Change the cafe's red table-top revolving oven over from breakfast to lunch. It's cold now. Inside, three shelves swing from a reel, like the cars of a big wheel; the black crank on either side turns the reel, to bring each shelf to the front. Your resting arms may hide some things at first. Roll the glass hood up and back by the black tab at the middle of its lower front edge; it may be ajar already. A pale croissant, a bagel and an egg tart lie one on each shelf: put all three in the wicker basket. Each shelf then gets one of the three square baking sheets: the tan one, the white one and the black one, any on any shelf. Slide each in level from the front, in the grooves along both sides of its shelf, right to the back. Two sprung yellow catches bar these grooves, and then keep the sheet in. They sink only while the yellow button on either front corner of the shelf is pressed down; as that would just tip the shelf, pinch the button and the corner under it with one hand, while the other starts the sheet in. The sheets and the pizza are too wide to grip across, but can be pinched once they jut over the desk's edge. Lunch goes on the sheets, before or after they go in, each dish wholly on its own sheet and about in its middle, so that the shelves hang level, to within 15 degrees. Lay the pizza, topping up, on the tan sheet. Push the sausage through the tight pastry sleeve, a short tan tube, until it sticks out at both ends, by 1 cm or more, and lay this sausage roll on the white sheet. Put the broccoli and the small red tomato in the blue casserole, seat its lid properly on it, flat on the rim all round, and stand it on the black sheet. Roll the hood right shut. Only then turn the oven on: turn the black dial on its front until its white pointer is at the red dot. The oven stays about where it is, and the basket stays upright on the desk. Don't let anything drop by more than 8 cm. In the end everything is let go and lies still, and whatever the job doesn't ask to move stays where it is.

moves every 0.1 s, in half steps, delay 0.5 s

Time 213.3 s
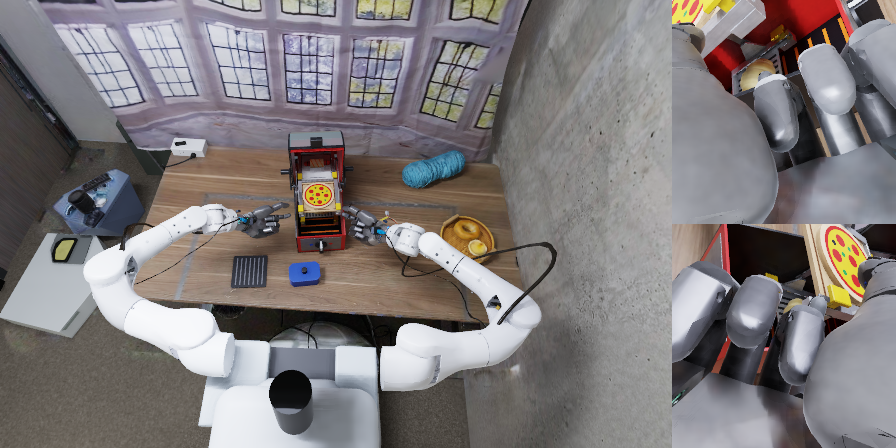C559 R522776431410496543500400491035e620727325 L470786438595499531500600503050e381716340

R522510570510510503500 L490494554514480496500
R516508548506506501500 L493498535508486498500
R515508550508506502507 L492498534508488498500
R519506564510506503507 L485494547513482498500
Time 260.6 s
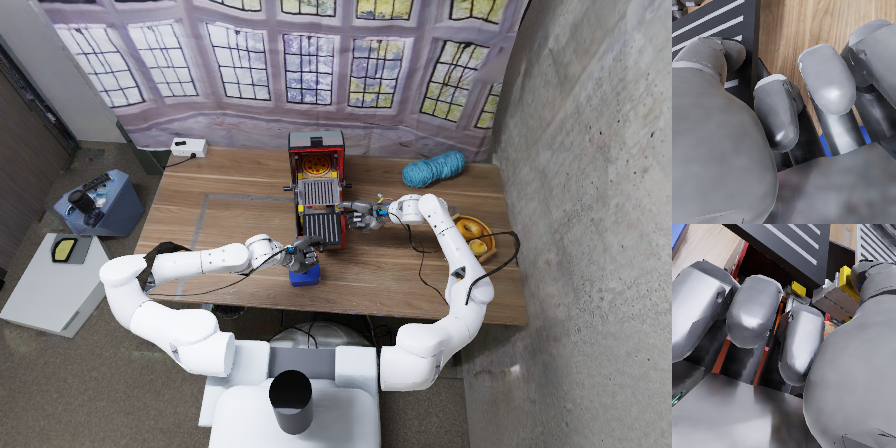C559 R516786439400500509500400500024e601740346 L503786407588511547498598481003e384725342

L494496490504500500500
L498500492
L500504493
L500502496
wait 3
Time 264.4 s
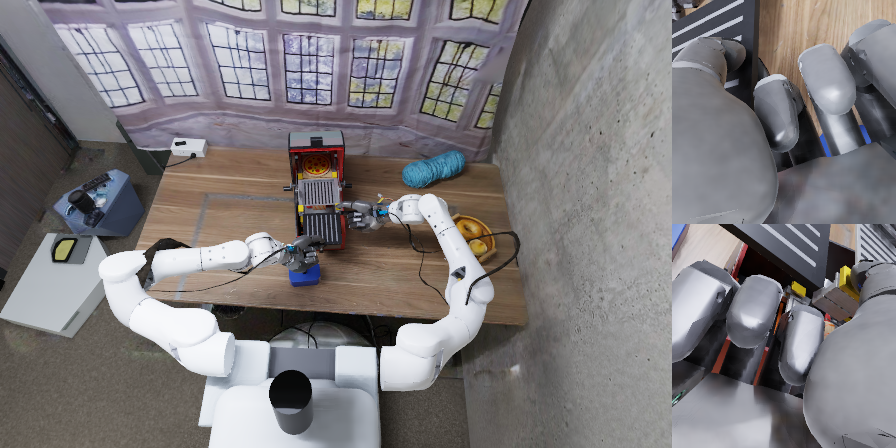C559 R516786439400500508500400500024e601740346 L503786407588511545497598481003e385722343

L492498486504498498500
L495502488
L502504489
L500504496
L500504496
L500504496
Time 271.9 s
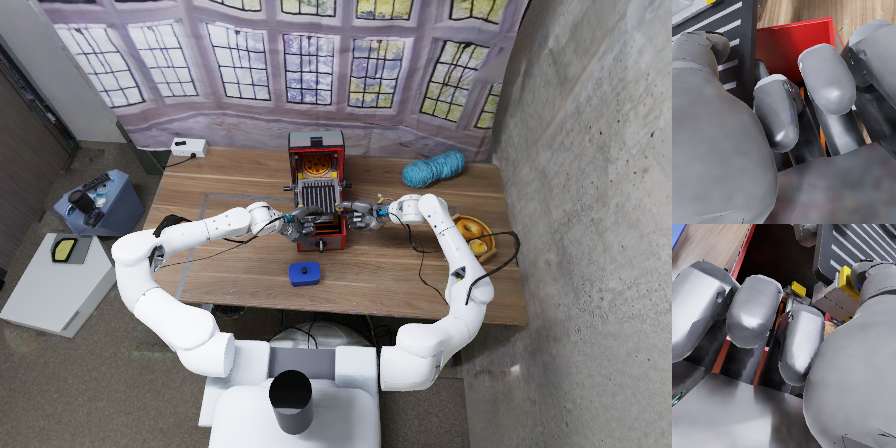C559 R516786439400500508500400500024e601740346 L500786433588509547498599484021e391717353

L498514515
L499508513
L501502514
L500500516
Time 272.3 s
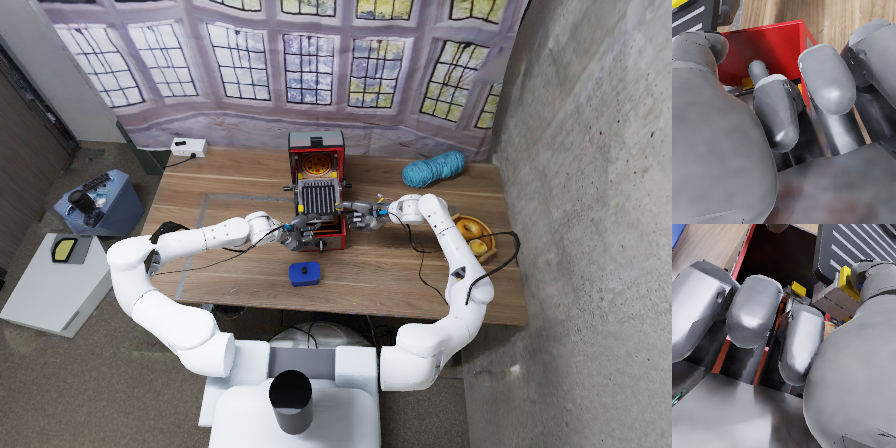C559 R516786439400500508500400500024e601740346 L499788428588509546498599484021e389718351

L500498516
L501496519e507488511
L501494514e507488508
L499494509
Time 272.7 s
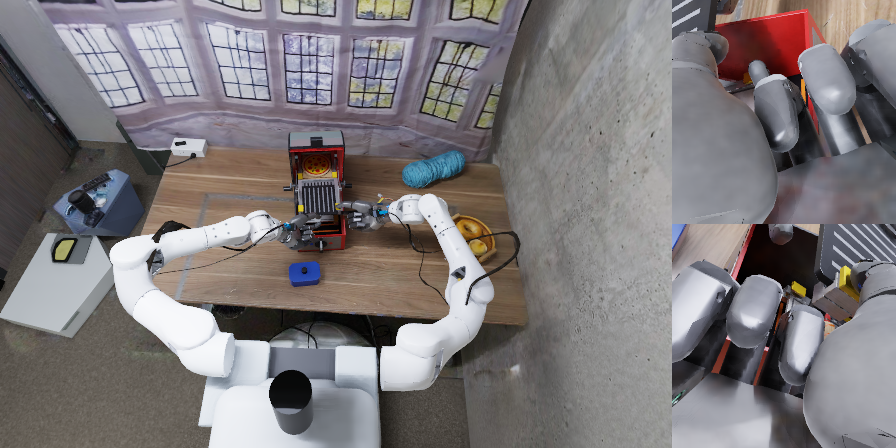C559 R516786439400500508500400500024e601740346 L499790430588510546498599484021e390718352

L501496503
hold
hold
L500498507
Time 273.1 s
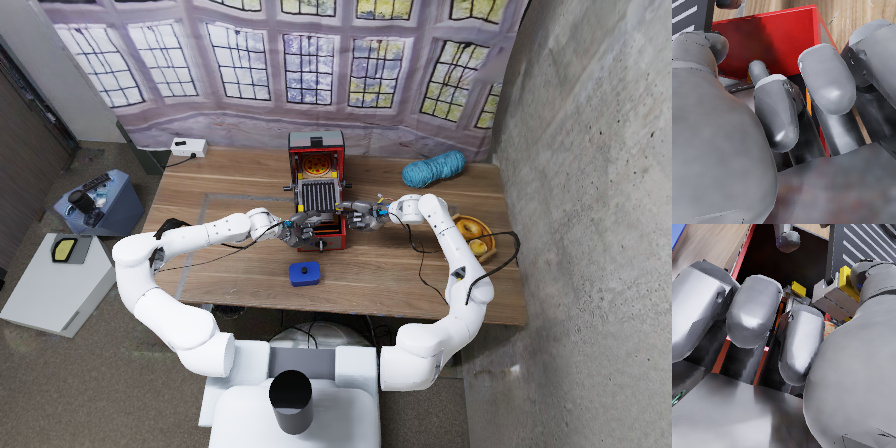C559 R516786439400500508500400500024e601740346 L499790433588510547498599484021e391718353

L500498512
L500498512
L499498513
L500498516
L499496513
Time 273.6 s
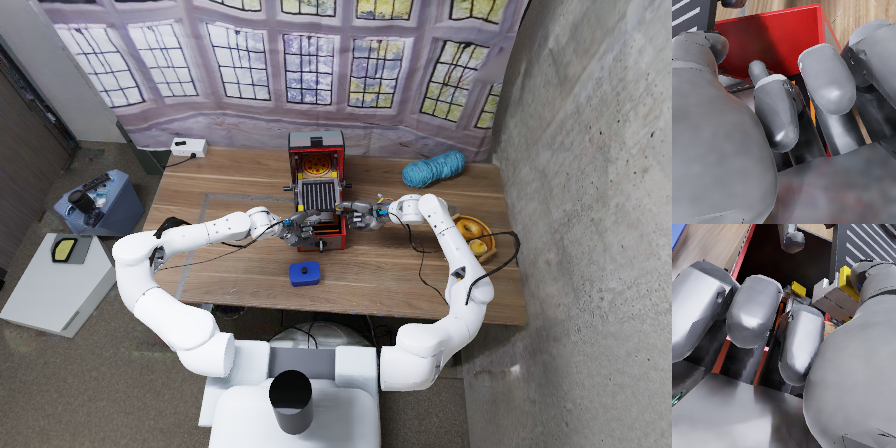C559 R516786439400500508500400500024e601740346 L499790433588510546498599484021e392717354

L498496515
L500500500500500500500
L500500500
hold
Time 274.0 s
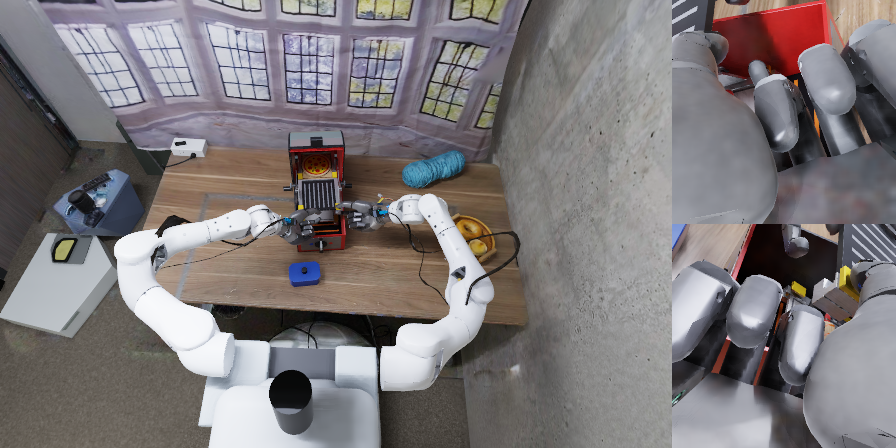C559 R516786439400500508500400500024e601740346 L499791435588510546498599483021e393717354

hold
hold
R500500500500500500532
R500500500500500500532
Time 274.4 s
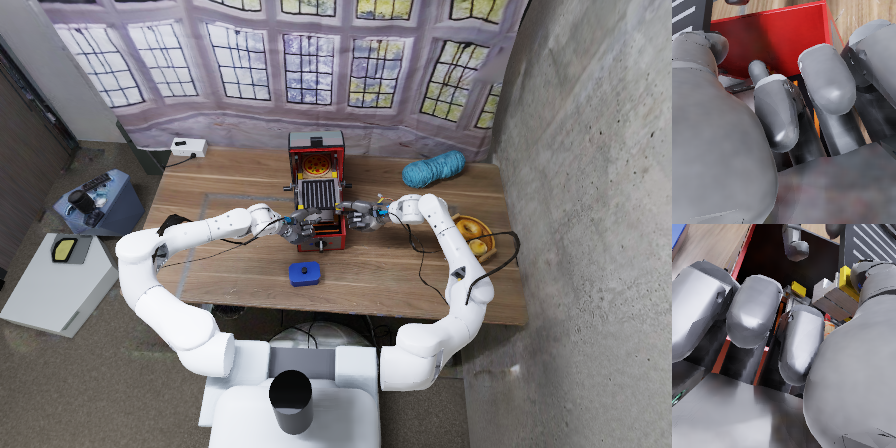C559 R516786439400500508500400500024e601740346 L499791435588510546498599483021e393717355

R500500500500500500523
hold
hold
hold
hold
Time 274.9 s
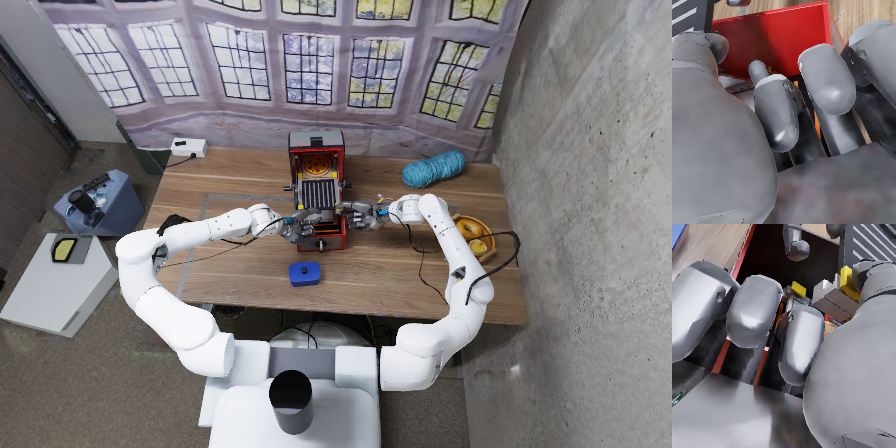C559 R516787438400501508499400500047e601740346 L499791436588510546498599483021e393717355

hold
hold
hold
hold
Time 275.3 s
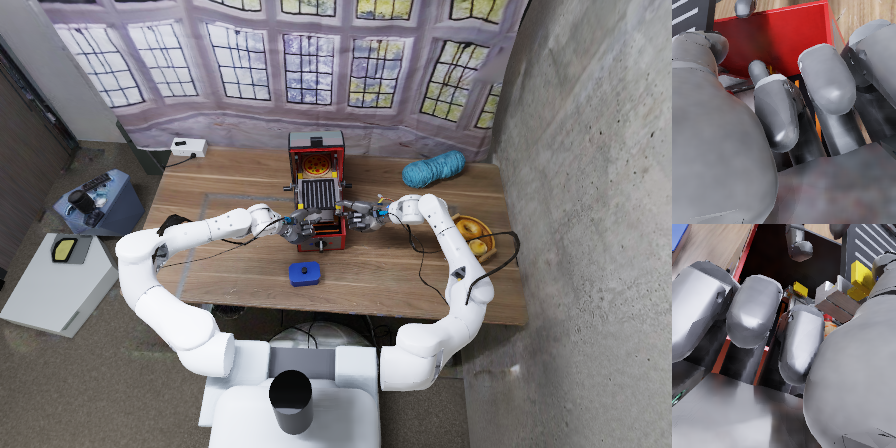C559 R516786438400501508499400500050e601740346 L499791436588510546498599483021e392717354

L504500470
L504498440
L508502442
L509508448505514507500
L510510450513522517500
L511512453516526521500
Re506488501 L511510460516528521500
Re507486500 L510510467516528521500
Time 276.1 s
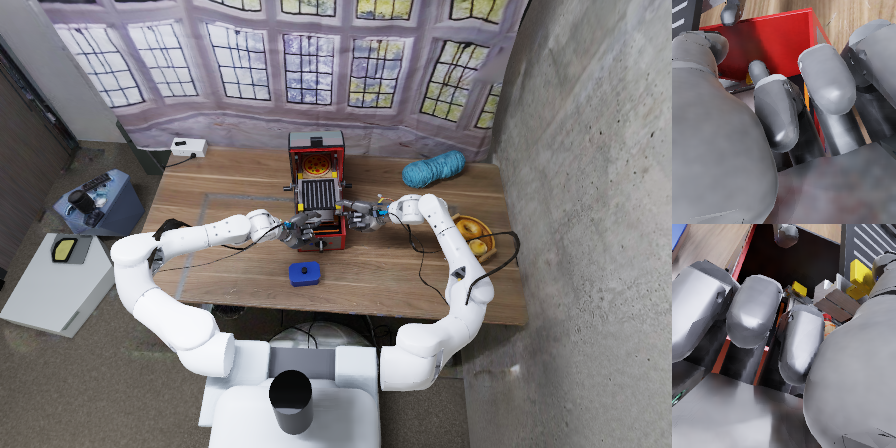C559 R516786438400500508500400500050e601740346 L500790428588510546498599483022e390717352

L512508468515530522500
L512508468515530522500
L513506470515530522500
L512510468514528524500
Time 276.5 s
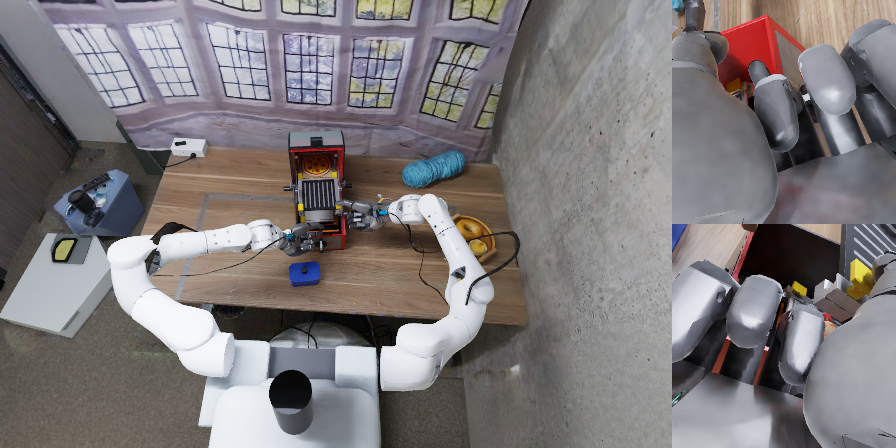C559 R516786439400500509500400500050e601739346 L501792420593518532482598497022e390716351

L513508470514528524500
R515500502 L514508469512530523500e523466525
R530498504 L511508469512530523500e526462527
R543500506 L508508470513532526500
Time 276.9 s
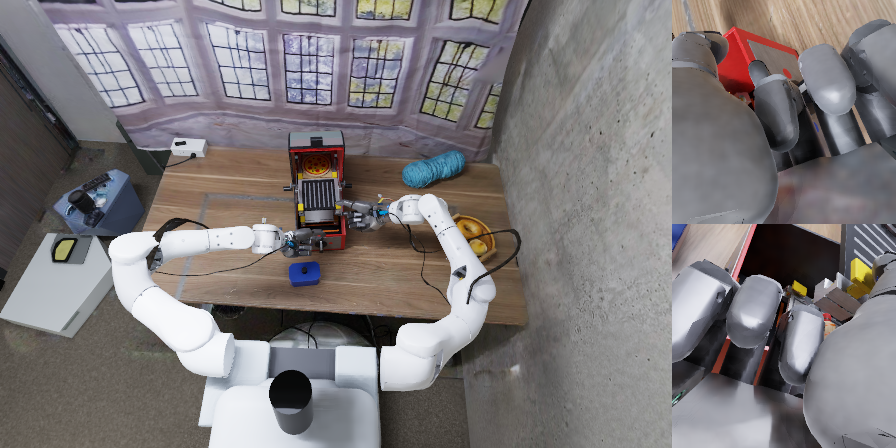C559 R516786438400500508499400500050e602738346 L503794414594531515468594513022e391713354

R543500506 L508508470510532527500
R542502508502506501500 L510508471508530526500
R542506508505508503500e525490477 L510508475511530525500
R543510506505508503505e527492474 L508508474508530526500
